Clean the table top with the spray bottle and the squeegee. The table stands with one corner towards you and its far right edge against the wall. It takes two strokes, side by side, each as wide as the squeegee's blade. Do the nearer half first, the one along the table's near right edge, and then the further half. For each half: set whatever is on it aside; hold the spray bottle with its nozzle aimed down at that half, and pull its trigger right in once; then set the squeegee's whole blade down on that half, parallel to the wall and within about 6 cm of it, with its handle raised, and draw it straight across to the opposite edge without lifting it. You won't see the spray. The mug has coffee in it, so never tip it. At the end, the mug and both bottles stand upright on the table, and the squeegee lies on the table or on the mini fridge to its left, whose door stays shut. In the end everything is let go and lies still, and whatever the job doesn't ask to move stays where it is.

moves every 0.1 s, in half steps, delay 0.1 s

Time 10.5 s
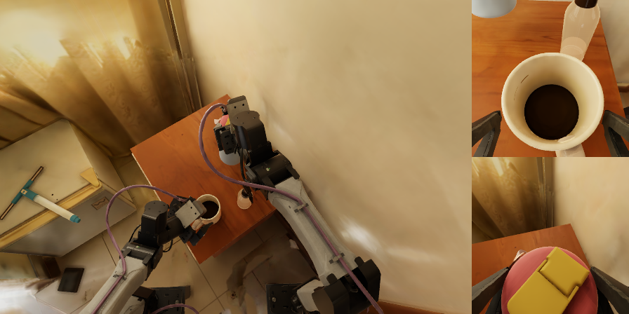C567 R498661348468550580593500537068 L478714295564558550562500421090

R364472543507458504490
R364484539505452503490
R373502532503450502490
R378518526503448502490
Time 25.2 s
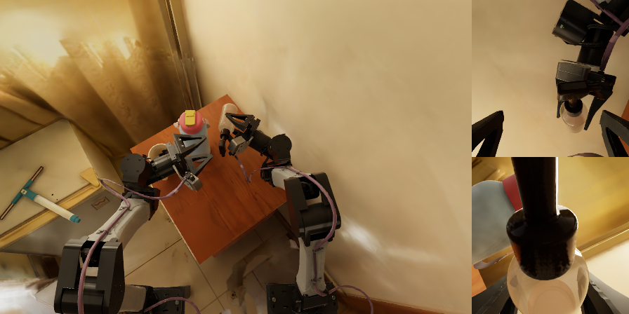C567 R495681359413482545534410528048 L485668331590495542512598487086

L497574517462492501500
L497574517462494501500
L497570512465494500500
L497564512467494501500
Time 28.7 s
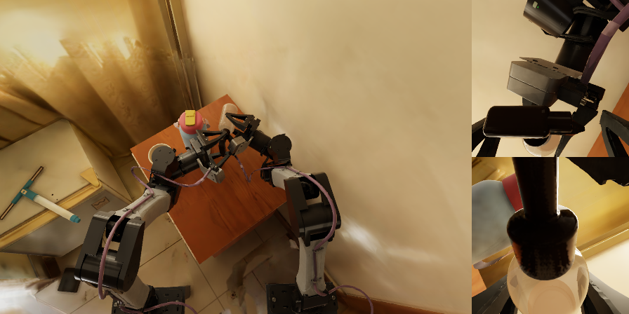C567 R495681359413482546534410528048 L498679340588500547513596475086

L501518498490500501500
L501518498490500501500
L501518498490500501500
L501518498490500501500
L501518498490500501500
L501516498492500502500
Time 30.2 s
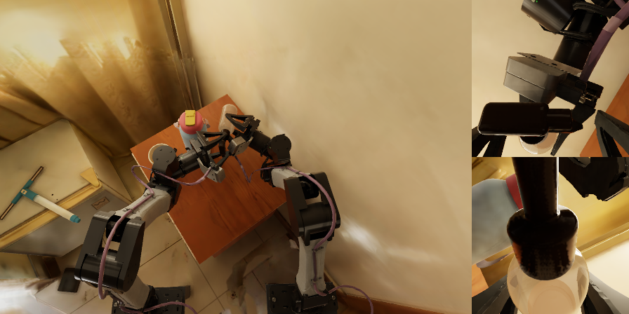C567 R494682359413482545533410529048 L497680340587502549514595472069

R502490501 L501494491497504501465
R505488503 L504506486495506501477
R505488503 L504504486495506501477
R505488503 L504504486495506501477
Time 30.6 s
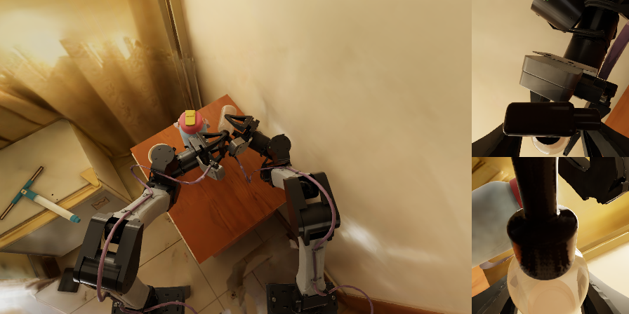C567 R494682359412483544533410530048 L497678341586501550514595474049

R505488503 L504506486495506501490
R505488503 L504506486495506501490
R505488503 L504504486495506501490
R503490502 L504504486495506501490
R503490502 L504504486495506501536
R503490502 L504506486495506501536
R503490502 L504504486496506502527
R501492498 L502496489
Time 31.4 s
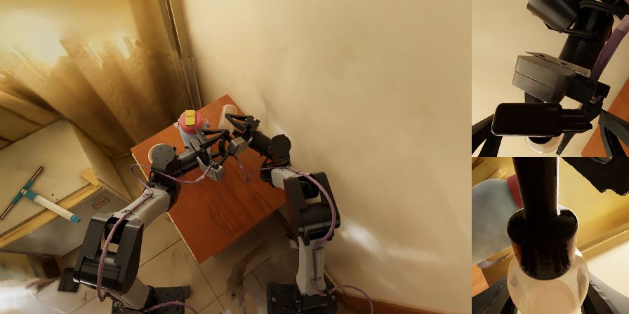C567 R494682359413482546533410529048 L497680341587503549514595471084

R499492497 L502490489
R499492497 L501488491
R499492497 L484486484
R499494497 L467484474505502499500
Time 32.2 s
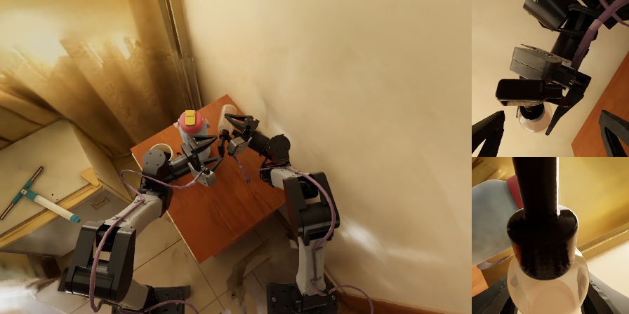C567 R494682359413482546534410529048 L491682337587505549513593466084

R544480452472522512490 L359508480474468480500
R563474439459532518490 L352512488468460475500
R579472432448540521490 L350516491464456470495
R588472433442546524490 L350522491463454469495
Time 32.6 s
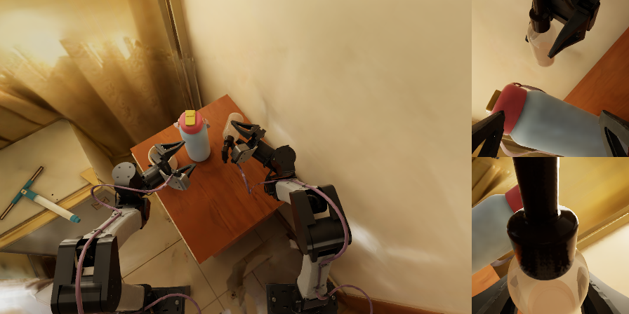C567 R500679350419485557541417537048 L466687334575509565530584454083

R594482434438550524490 L349524489465452466495
R594498434432552525490 L349528486466452464500
R593516436430550524490 L351536483467450462500
R590532437426548524490 L351540483468450463500
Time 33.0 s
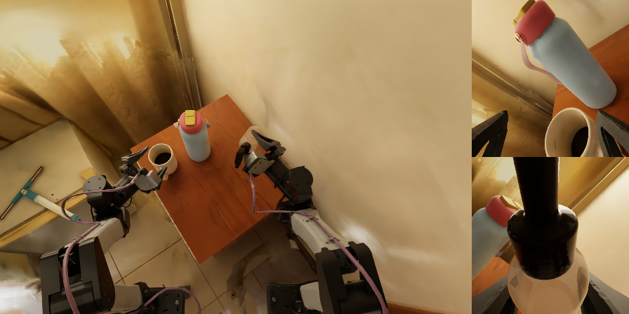C567 R513668336437490577561433542048 L440693333556513582556566451078

R588546436426546524490 L351554483469450461495
R588556433425544526490 L349568482469446461495
R587564426426544528490 L351574483471444462495
R588568420427546529490 L351570485473440466500
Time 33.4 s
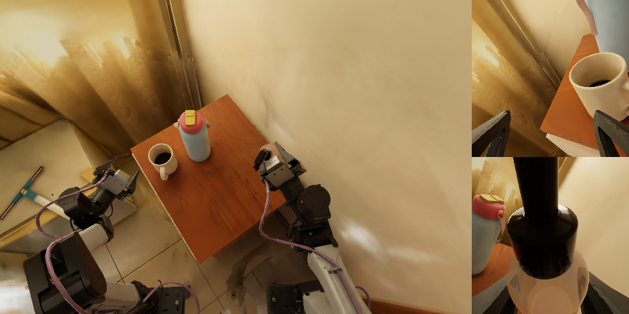C567 R526662325456503590579453540048 L416702330534519592580545461073

R588568412429546530490 L348570488476438470500
R588560408433548533490 L343568492478434474500
R587546407436550535490 L339570490480432475495
R583534405440550535490 L339572487480430475495
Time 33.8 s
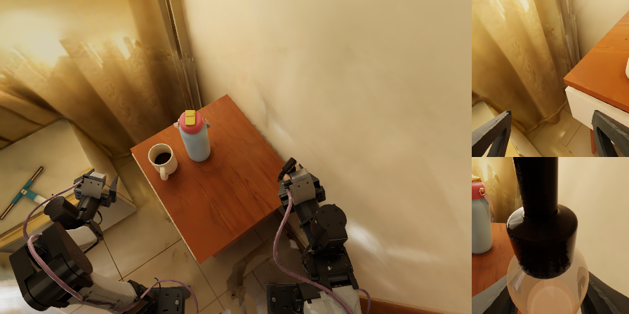C567 R540665311477522595593476528048 L394716327509530595595525483070

R568534415448544530490 L338572484482426476494
R555536425453536526490 L336572483481424477500
R539542441458526520490 L336574479483424478500
R531534451467522518490 L337576475483422478500
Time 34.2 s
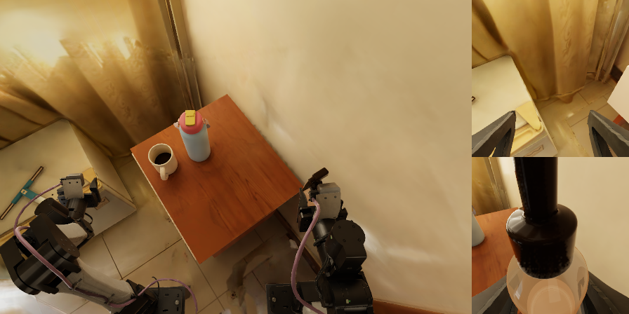C567 R551664299495537593599493508048 L371728326481541589598511516064

R515520467479512513490 L338578468481420477495
R502510480486504508490 L343578464482418476495
R496504491493500505490 L344582462482418476500
R496500495 L344588458482418476500
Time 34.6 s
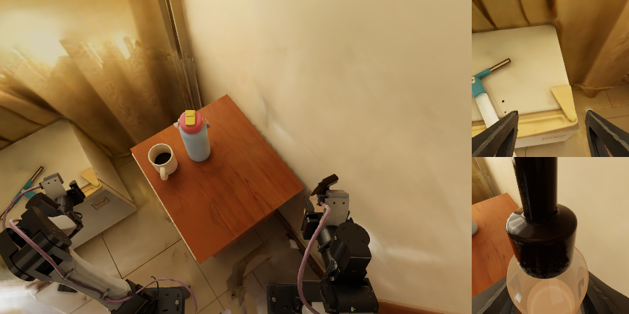C567 R555668294500547588600499500048 L348740325456553573587503550060

R496498500 L350596455482420476500
R495494501 L358600450480422475500
R495494501 L386594453483434478500
R495494501 L412586453485446482500
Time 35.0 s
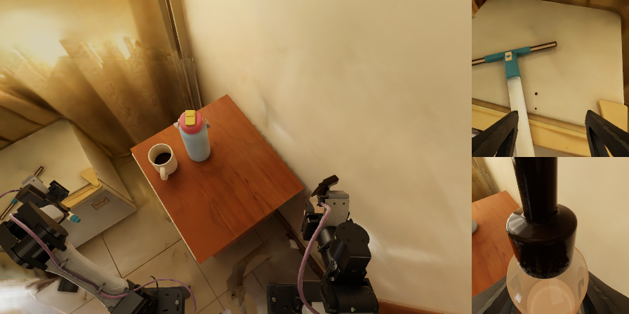C567 R555668293501548588600500499048 L327751324442562553567499574060

R495494501 L442576457486460487500
R495494501 L457566466489472491500
R495494501 L472544472493482496500
R495494501 L481524477496488500500
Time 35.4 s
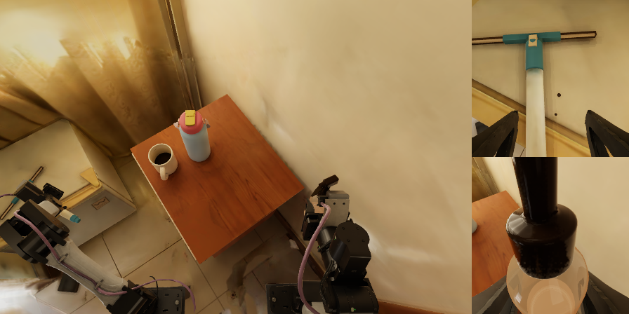C567 R555668293501548588600500499048 L317764320438570535549499587060

R495494501 L484508479497492501500
R495494501 L481500484498494503500
R495494501 L481500484500494504500
R495498501 L480498486500494504500
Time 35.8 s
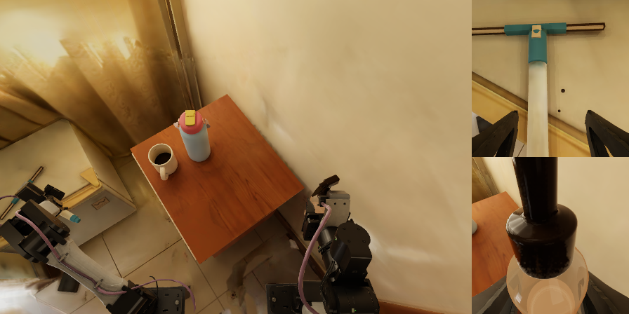C567 R555668293501548588600500499048 L317766319439572533547500588060

R495502501 L480498486500496504500
R495502501 L480498486499496506500
R495502501 L480498486499496506500
R495502501 L481498489499496506500
R494502503 L481498489499496506500
R494502503 L481498489499496506500
R495502501 L481498489499496506500
R496502502 L481498489500496504500
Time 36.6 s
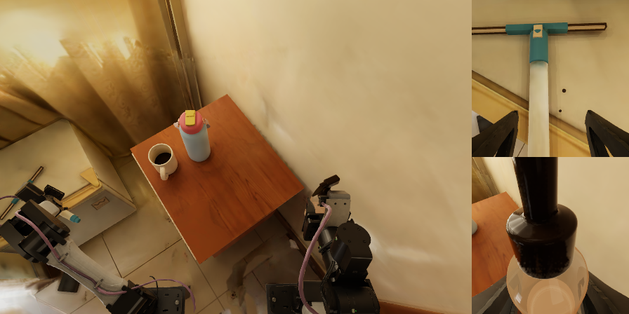C567 R555667293501548588600500499048 L317766319439572533547500588060

R495502501 L483498490
R495502501 L489500491
R495500501 L494502494
R495502501 L495502497
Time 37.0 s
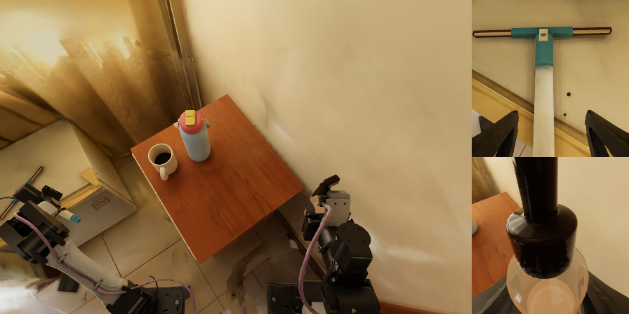C567 R555667293501548588600500499048 L315765318437571532545500589060

R496502502 L495502497
R496502502 L495502497
R495502501 L495502497
R495502501 L495502497
R496502502 L495502497
R496502502 L494498499
R495502501 L496496500
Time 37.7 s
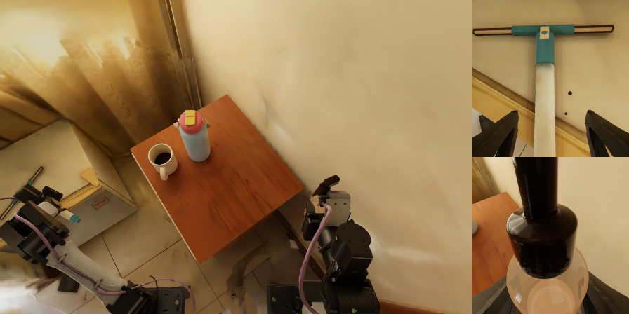C567 R555667293501548588600500499048 L315766318438572531545500589060

R496502502 L495494501
R496502502 L496494502
R495502501 L486510508503504506500
R496502502 L477524512504506509500
R496502502 L470554512504506509500
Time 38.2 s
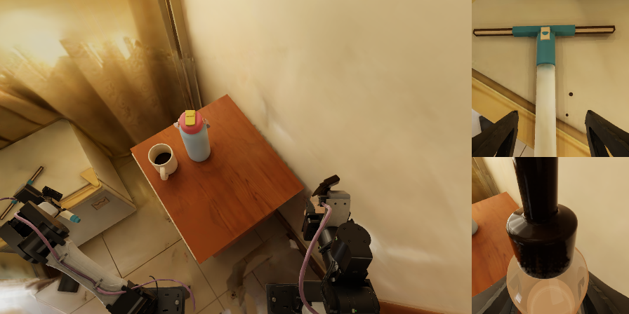C567 R555667293501548588600500499048 L314767318437571531545500589060

R496502502 L474574508501506505500
R496502502 L482566508502506504500
R496502502 L489548507502506504500
R496502502 L491524511502506504500
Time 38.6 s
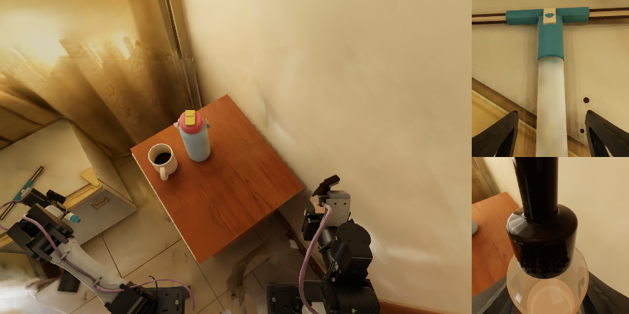C567 R555667293501548588600500499048 L310779318436570531545502589060

R496502502 L489512515504504505500
R496500502 L489500515504504505500
L498504508
L501502505502504501460
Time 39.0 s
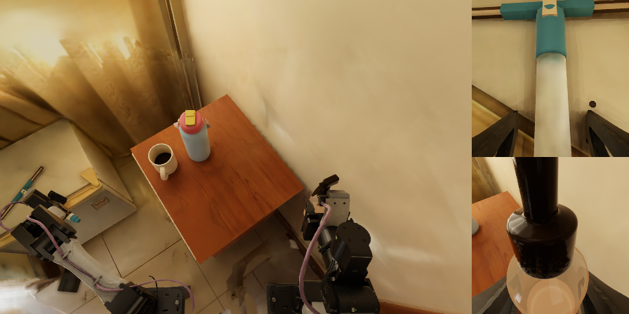C567 R554668293500548588600501500048 L309783318435569532545502589059

L503502506502504501460
L504502505502504501460
L504502505502504501473
L503502506502504501473
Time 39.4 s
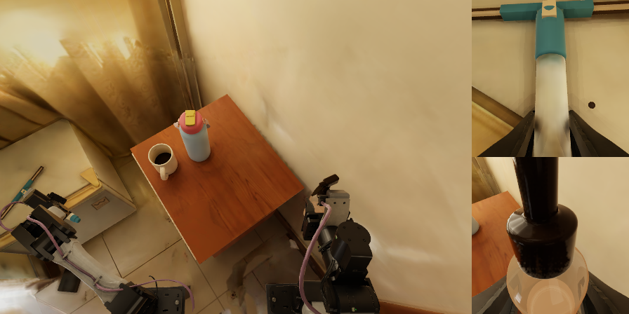C567 R554668293500548588600501500048 L309783318435569532545501589028

L503502506502504501473
L499476509503504502490
L495448513504504505490
L499410513505506507490
L505372515506508510490
L535336516504512509490
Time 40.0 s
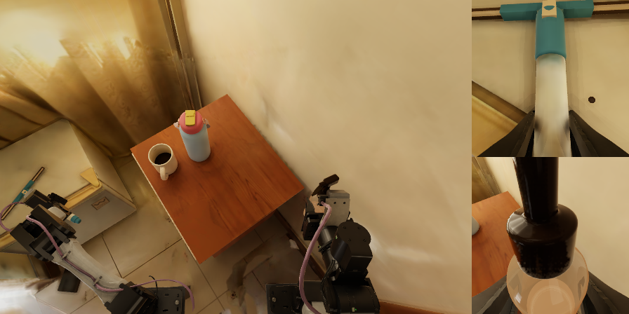C567 R554668293500548588600501500048 L311782317436570531546502589028

L551304523505516512490
L575296523504522514490
L592304528504526514490
L610326522500530512490
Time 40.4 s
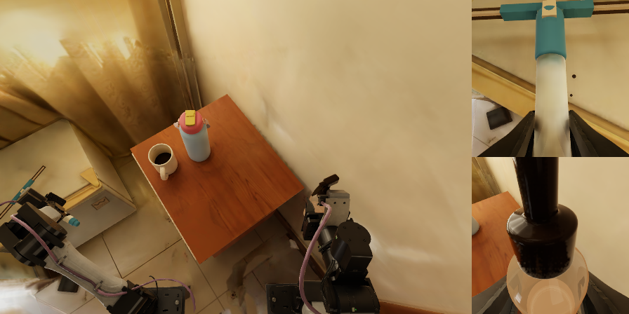C567 R554668293500548588600501500048 L322763313439572532550505587028

L619344511499530509490
L624354502498532508490
L625356496497532510490
L626358494498534511490
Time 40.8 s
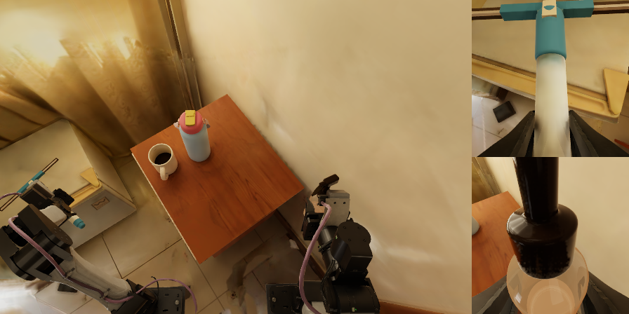C567 R554668293500548588600501500048 L341743312443573537561508579028

L630360492498536511490
L632366489499536509490
L635372486498536508490
L640380482496534507490
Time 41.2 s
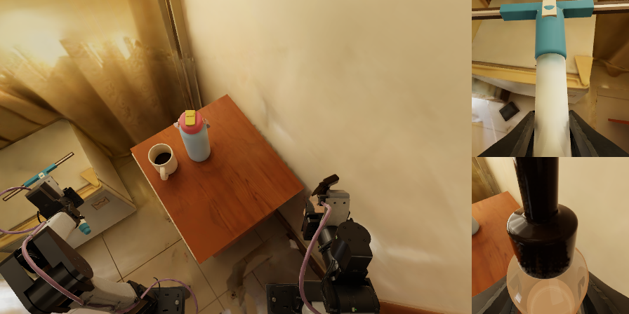C567 R554668293500548588600500500048 L358726309445572542570512570028

L646388480494534506490
L651398472494534503490
L650408465494534503490
L651418451494536503490
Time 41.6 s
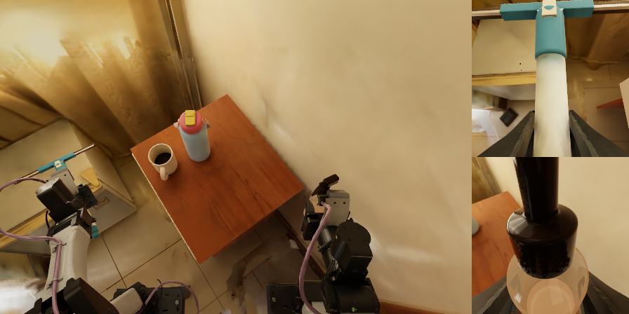C567 R554668293500548588600500500048 L382703308452569554583515554028

L652426445494542503490
L653434436495548501490
L651440431497554501490
L655444428498562499490
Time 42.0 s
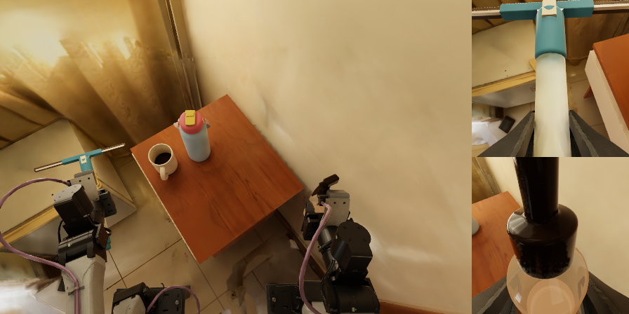C567 R554668293500548588600500500048 L403690303461568562591517538028

L659442430501568498490
L664440436501574498490
L665438439504576498490
L664446445502574497490
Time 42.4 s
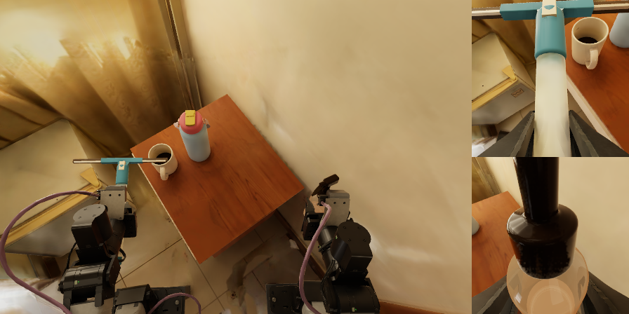C567 R554668293500548588600500500048 L430680293487568572598518501028

L659456449500570496490
L658464462497566498490
L654472478494560499490
L650488509489550503490
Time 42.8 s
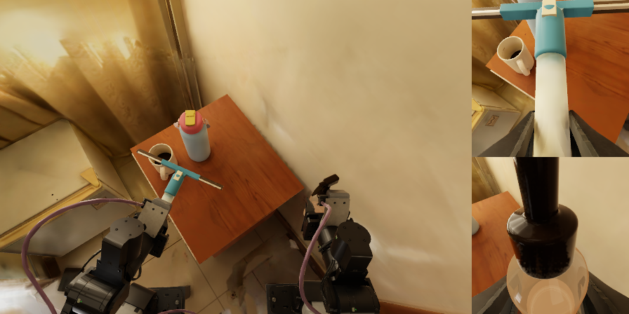C567 R554668293500548588600500500048 L459674285520569569589517457028

L649498531487544506490
L643512556484538507490
L642514573485534505490
L638520585485532505490
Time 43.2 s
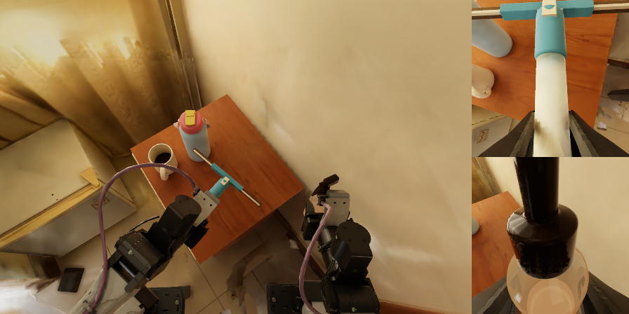C567 R554668293500548588600500500048 L481681290526583549574516434028

L636520588486532504490
L630530591483530506490
L621542591479526509490
L605548582478522510490
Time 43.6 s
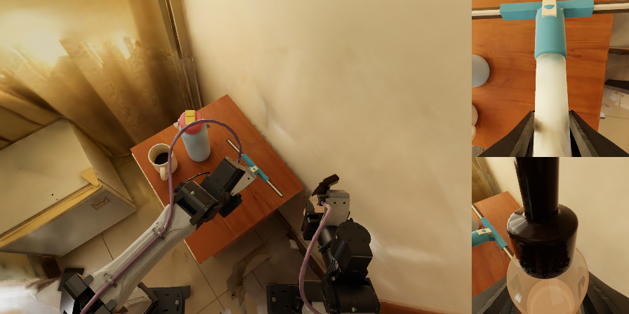C567 R554668293500548588600500500048 L501691308523591535564512424028

L589552570476520514490
L562542545480516511490
L544532528482512511490
L525522505484510507490
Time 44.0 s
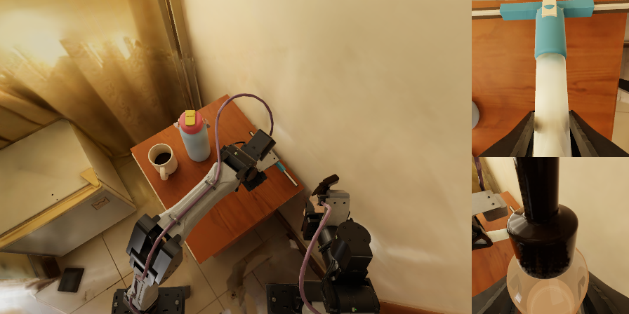C567 R554668293500548588600500500048 L516702323518595524558509419028

L522516501488508505490
L514506492492506502490
L508498486493506500490
L504488481494504499490
